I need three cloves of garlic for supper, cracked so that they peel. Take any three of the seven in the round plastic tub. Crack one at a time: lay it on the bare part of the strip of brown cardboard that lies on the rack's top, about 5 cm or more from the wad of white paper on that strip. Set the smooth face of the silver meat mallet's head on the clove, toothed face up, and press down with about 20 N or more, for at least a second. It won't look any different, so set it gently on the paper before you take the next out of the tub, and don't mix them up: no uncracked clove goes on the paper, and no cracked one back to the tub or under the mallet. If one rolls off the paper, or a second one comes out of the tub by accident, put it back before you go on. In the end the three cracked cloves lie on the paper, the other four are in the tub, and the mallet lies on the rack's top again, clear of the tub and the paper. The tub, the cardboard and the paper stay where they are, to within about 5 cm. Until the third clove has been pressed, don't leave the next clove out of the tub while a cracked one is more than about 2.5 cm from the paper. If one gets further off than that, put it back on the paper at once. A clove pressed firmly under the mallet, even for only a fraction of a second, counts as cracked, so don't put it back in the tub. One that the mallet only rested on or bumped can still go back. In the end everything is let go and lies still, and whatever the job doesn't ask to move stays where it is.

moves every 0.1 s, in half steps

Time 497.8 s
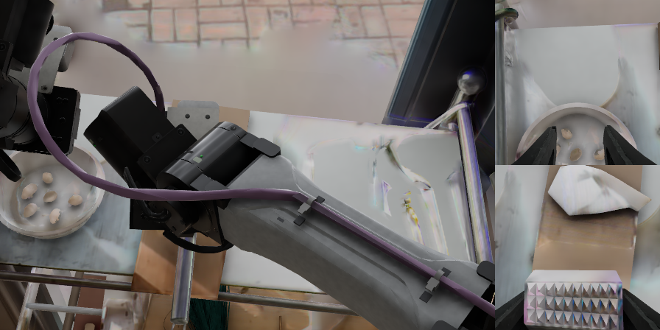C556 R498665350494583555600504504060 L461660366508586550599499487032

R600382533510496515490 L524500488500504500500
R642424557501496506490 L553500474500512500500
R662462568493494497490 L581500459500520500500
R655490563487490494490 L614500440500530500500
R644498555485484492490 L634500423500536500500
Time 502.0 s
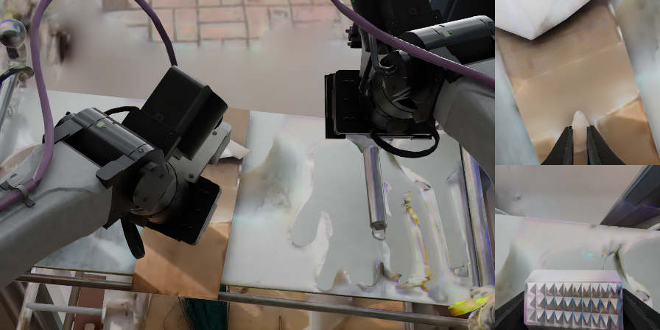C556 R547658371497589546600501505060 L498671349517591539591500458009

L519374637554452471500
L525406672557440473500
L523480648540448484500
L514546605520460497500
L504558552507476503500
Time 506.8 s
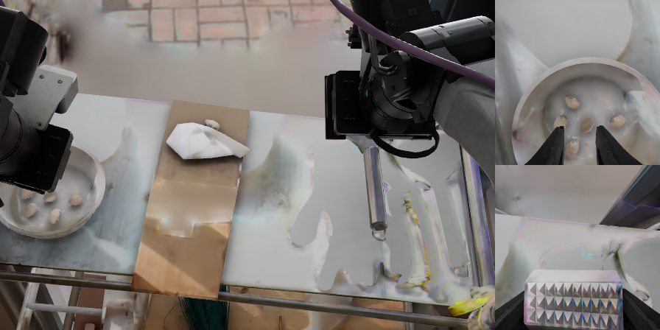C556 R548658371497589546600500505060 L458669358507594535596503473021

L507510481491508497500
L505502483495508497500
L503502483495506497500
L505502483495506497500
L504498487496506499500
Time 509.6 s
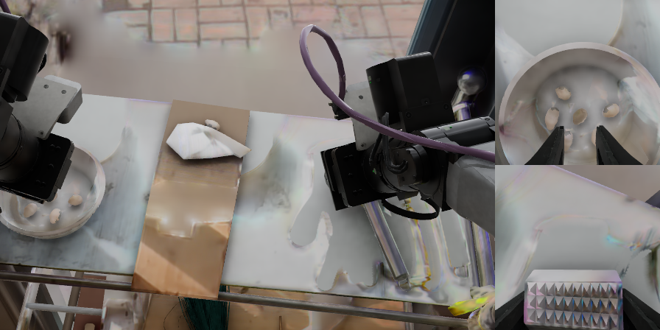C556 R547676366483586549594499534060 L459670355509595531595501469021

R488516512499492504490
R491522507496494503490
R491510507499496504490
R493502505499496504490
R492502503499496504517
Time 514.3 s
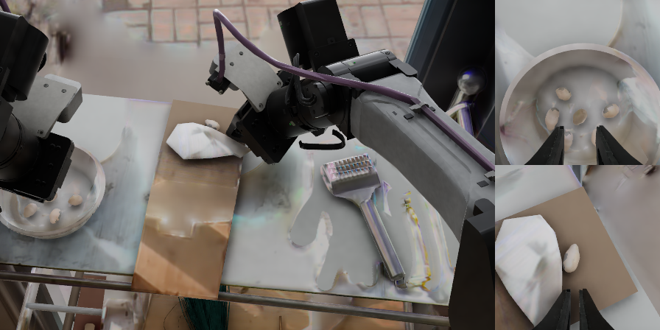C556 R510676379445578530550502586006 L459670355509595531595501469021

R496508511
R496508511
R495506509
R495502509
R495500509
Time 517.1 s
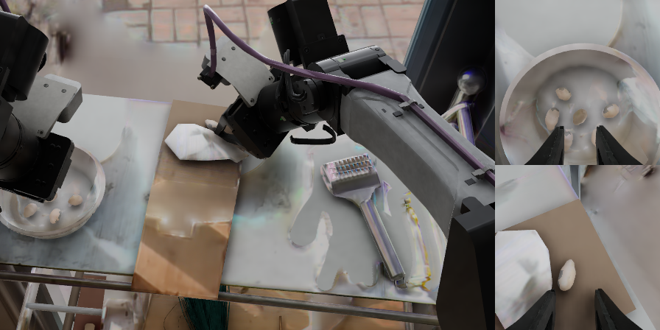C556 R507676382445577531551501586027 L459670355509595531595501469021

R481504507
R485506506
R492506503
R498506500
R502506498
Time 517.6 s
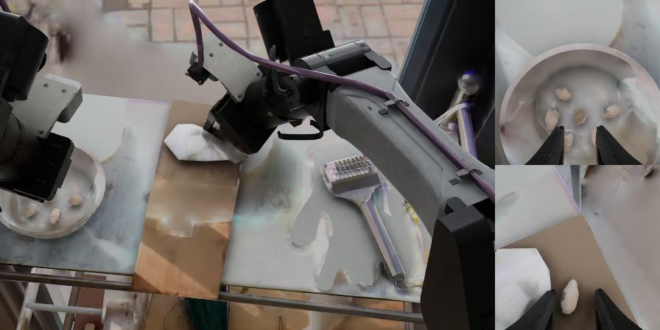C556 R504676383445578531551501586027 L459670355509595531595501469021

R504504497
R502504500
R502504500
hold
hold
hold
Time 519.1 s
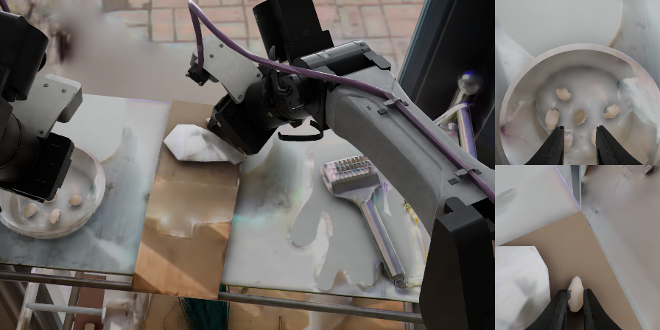C556 R504677383446578530551502586011 L459670355509595531595501469021

R500504500
R500504500
R500504500
R502492498502500500500
R502480498504500501500
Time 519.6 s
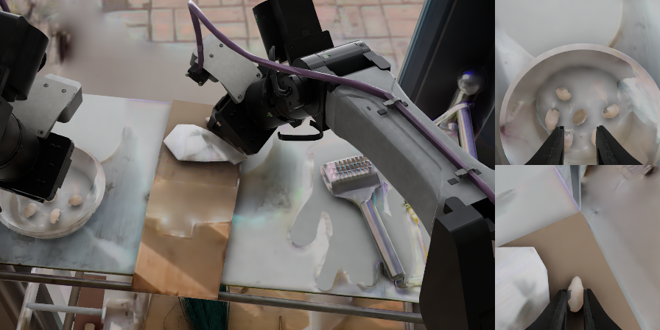C556 R504677383445578531551502586011 L459670355509595531595501469021

R501444496509500505500
R503410493515502508500
R503390481516536510500
R504368473516568514500
R499374470515600516500
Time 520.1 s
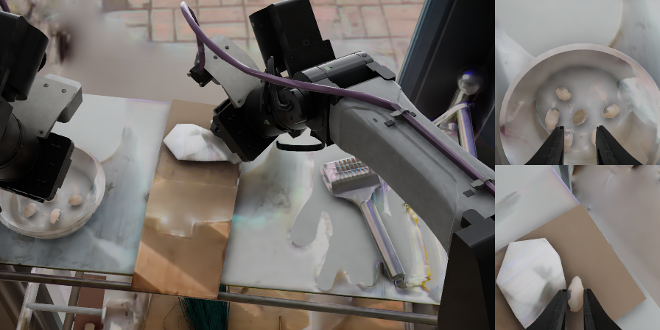C556 R505671378452578540565501576011 L459670355509595531595501469021

R497390478513620518500
R508422485509632519500
R526454486503640518500
R541490492497622509500
R542514499496602503500
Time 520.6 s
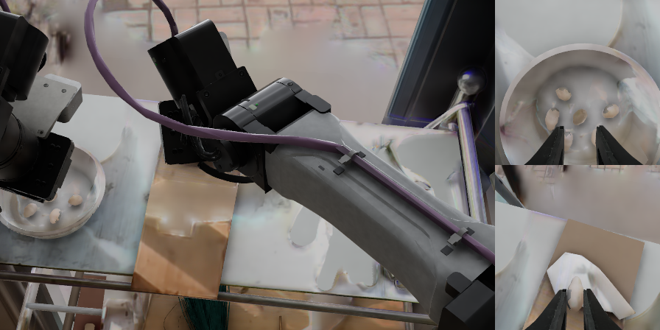C556 R500662371480575563597505525011 L459670355509595531595501469021

R543540505493570495500
R543552501490544489500
R536536500494526489500
R527510504499516492500
R520490509503510495500
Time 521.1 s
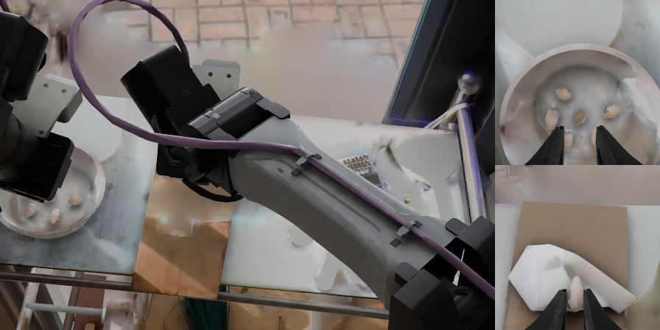C556 R503673371500580561600502497011 L459670355509594531595501469021

R516484510505508495500
R514482510506506497500
R514480510506506497500
R513482508506504497500
R513482508506504497500
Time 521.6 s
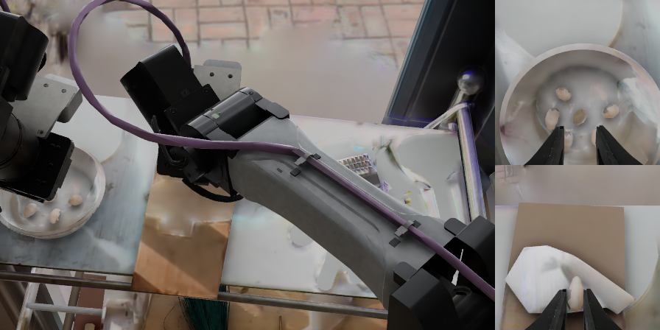C556 R504673371501579561600501496011 L459670355509594531595501469021

R511482506504504497500
R507484505
R505486503
R504496499
R504502497
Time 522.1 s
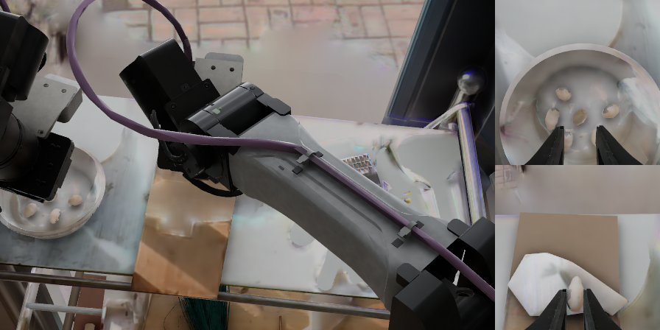C556 R504671372503578563600501495011 L459670355509594531595501469021

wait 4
R500508500
R500514500498500498500
R500518500
R500520500
R500520500
R500520500
R500518500497500496508
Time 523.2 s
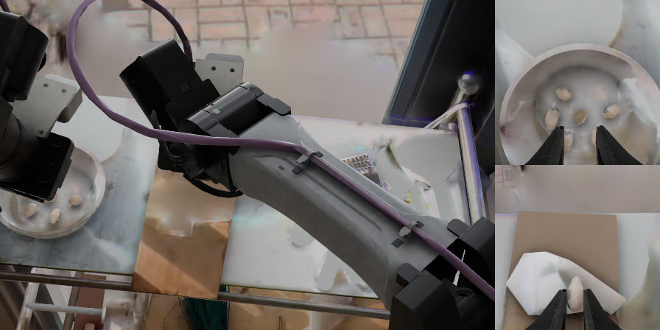C556 R504671372503578562600500495012 L459670355509594531595501469021

R500520500497500496508
R500518500498500498506
R500512500
R500506500
hold
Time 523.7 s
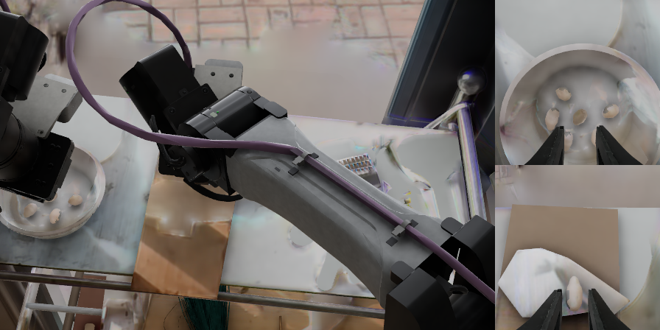C556 R505673371504579561600499495018 L459670355509594531595501469021

R498486500
R500472500505500503500
R507438495509498509500
R517402491514496512500
R561392474510484511540
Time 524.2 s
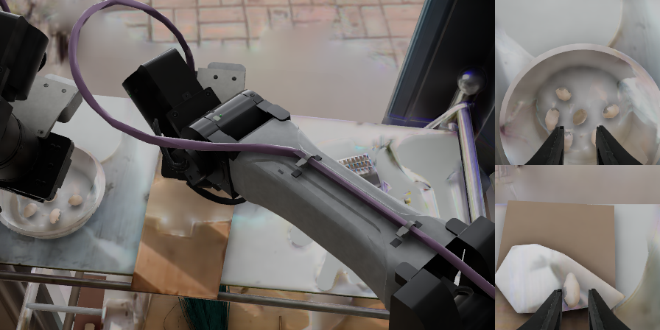C556 R506672370504579561600499495027 L459670355509594531595501469021

R598382465506472511540
R636400453497460507540
R648424449493450505532
R643452441488442500524
R632472435484434498508
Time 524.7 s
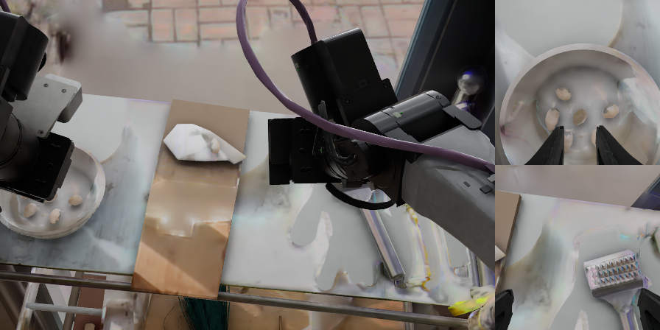C556 R539661361495583555599499511089 L459670355509594531595501469021

R583504463486440500500
R544534485490446500500
R500542502494458503500
R473538508499468504500
R470514513503478508500
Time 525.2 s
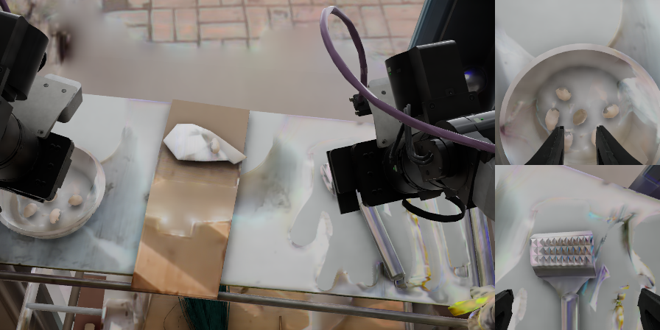C556 R551669360487588547596498530089 L459670355509594531595501469021

R475498508505486507500
R481488505505488507500
R482486501503490508500
R482488499503490508500
R481490497501492508500
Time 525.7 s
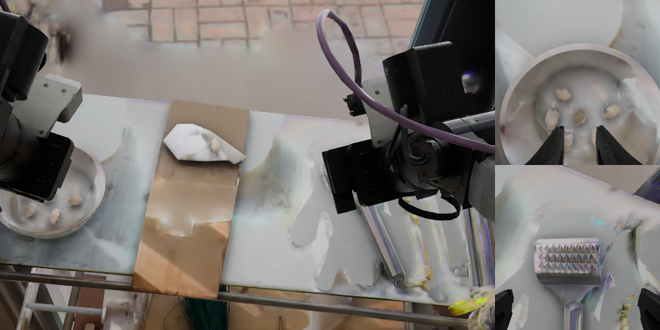C556 R550669361485587547595499533089 L459670355509594531595501469021

R486490498503494506500
R492490499503496504500
R496492499
R498492498
R500492498
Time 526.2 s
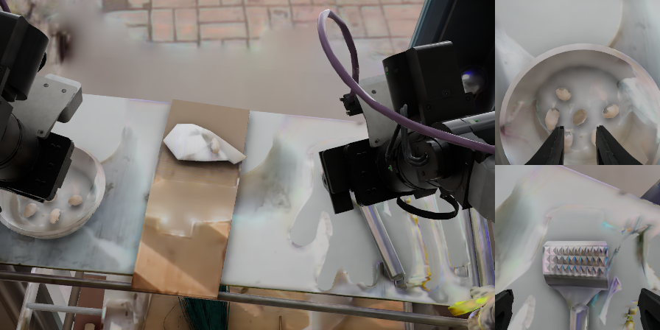C556 R548669361482586547594501535089 L459670355509594531595501469021

R500492498
R502492498
R500492498
R500494500
hold
hold
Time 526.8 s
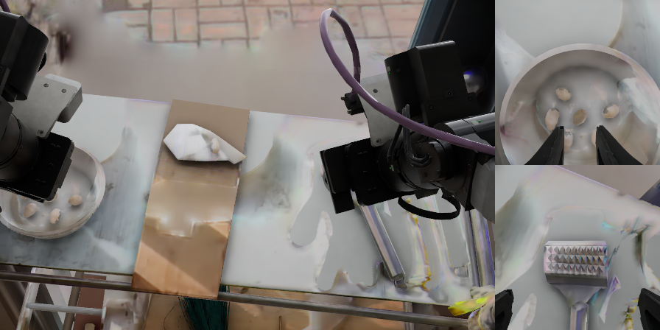C556 R548668361481586548594501535089 L459670355509594531595501469021

hold
R496500511502500502500 L500514500498506500500
R493500521506498501500 L502526502494512503500
R485510537510498502500 L502544500490512504500
R480524552513496504500 L502560498484512504500
R482544543504496501489 L502562498484508502500
R488562528496498499489 L500554498486506502500
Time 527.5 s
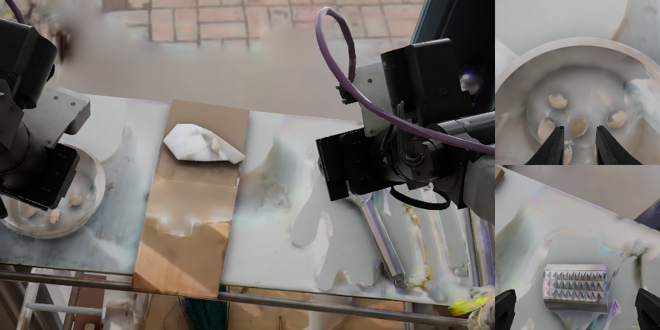C556 R547669366480583553594500535082 L459676355508596526593502464021

R494562513490498498493 L500532498492504501500
R495554505490498498500 L500520498494504501500
R496552503490498498500 L500514498
R496552501490498498500 L498514498
R498546500490498498500 L500514498
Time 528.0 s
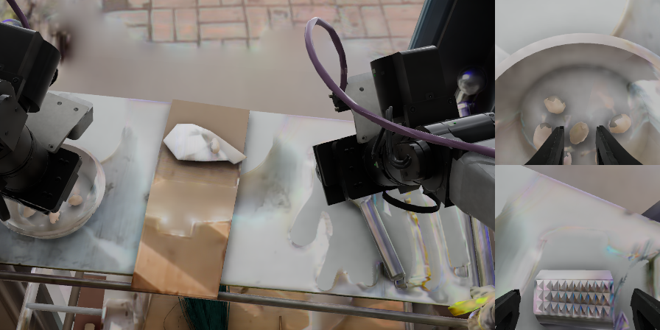C556 R546674367481584550594500535079 L459678355508597525593502463021

R498540498491498497500 L500514498
R498532498494498499500 L500512498
R498530498494498499500 L498506500
R498528498494498499500
R498526498494498499500
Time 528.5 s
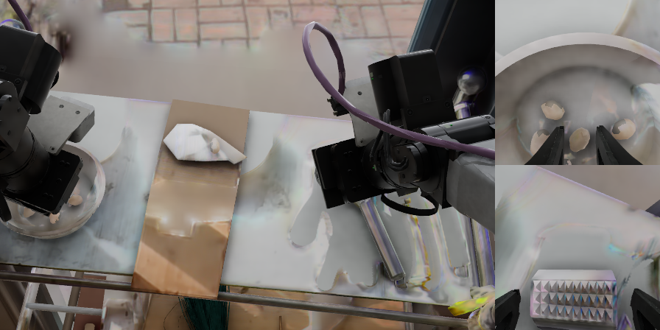C556 R546676367481585549593500536079 L459680355508597523593501462021

R498524498494498499500
R498518498 L499502496
R498508500
hold
hold
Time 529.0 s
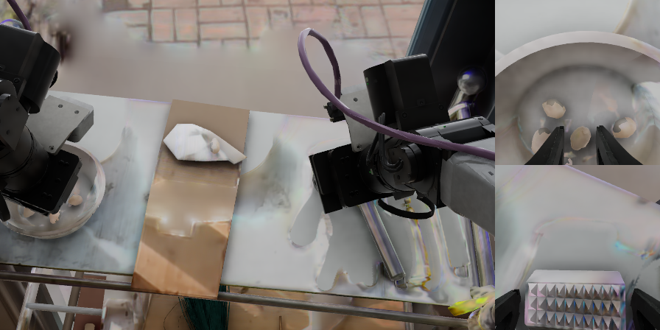C556 R546679367481586547593501536079 L459680355508597523593501462021

hold
R500498500500500500462 L500500498500500500486
R500498500500500500462 L500500498500500500486
R500498500500500500479 L500500498500500500493
R500498500500502500481
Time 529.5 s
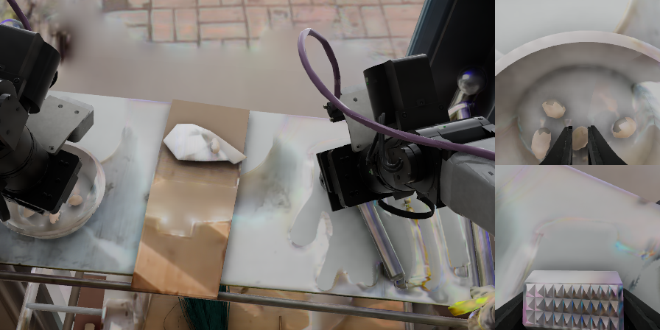C556 R546679367481586547593501537060 L459680355508597523593501462010

R500498500500502500481
R500498500500502500481
R500488500502500502490 L500486498504500497500
R502476500506500501490 L500474498508500497500
R502446498513500504490 L499436496517500495500
R501416496519500507490 L499398494527500492500
R503368495528506510490 L529358491539500488500
R502326500536510513490 L559338489544502485500
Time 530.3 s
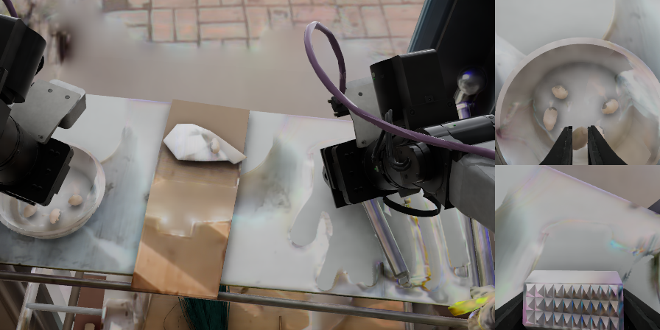C556 R546672365480584550593501536060 L460667354512594532592502462010

R504344512521526507490 L615382484536504484500
R504374526503542504490 L659432483526506484500
R509426531486550498490 L680476488518504485500
R518484524471556494490 L679498494514500486500
R527532504466544491490 L627542513505494495500
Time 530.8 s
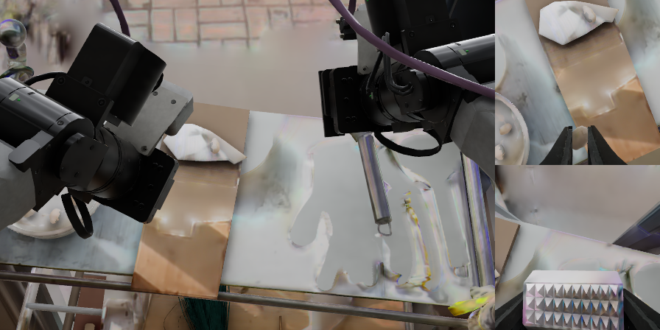C556 R544654373487583554598504518060 L493659346524589540587498451010

R529544491470532490490 L580578522496490503500
R526520486485520492490 L533580527493488507500
R519492493497514496490 L509564531495486509500
R513474504506510497490 L506532525501490504500
R509470509510508498490 L506510523506492501500
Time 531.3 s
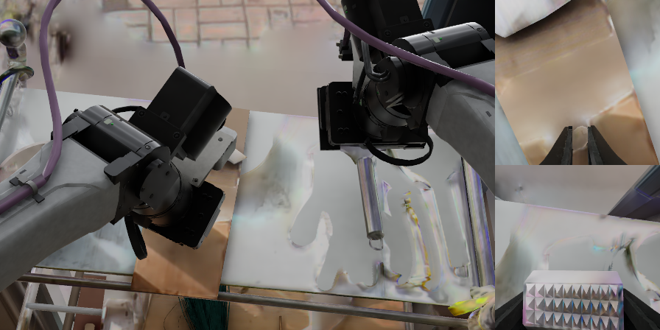C556 R546662370495591542600502509060 L499675347518593532588499453010

R510470511510508498490 L505498521508494499500
R509472509510506498490 L505496521508494499500
R507474509510504498490 L505496519506494499500
R505478507508504499490 L505496517506494499500
R503480504506502501490 L503494518506494499500
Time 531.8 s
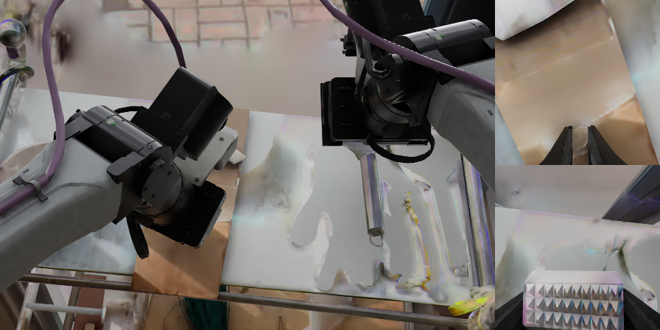C556 R547661371497590544600500506060 L500676347518593532588499453010

R501480504 L502494516506494499500
R500486502 L502494516506494499500
R500486500 L502496512506496501500
R500488500 L501498506
R500490500
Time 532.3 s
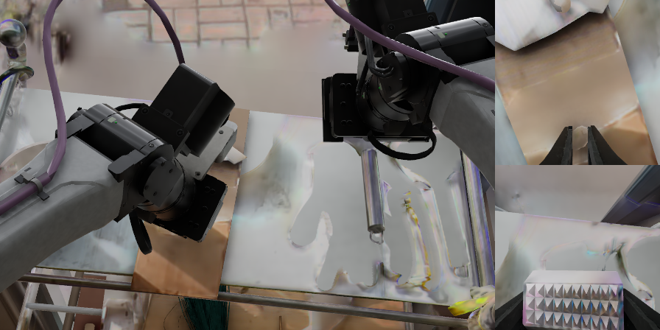C556 R547659371497589545600500506060 L500675350517592535590500456010

R500494500
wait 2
R500504500
R500504500
R500504500
R500504500
R498504500
R498504500
R498504500
R500504500
hold
R498504500
R498504500
hold
L500512498496500501500
L500522498494500503500
L500522498
L500522498
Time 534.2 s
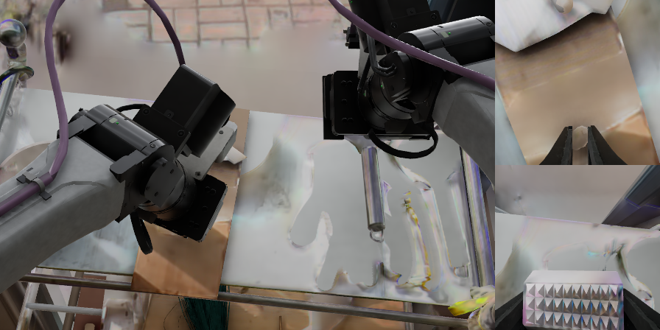C556 R547658371496589546600501506060 L500676350516592535590501456010

L500516498496500501522
L500512498496500501522
L500510498496500501514
L502510498
L502510498
